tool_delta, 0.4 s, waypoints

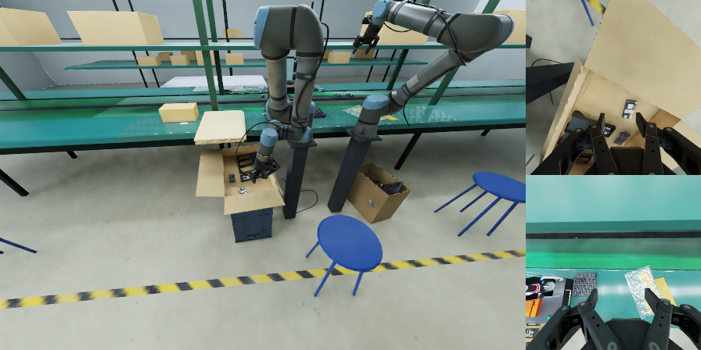R 652 101 1427, -8 89 45, 99 2 15, 88. L -26 645 757, -18 97 14, -72 -4 -69, 62. Camera 1254, 0 63 78, 100 0 0

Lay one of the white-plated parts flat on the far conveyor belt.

L452552594510502522501
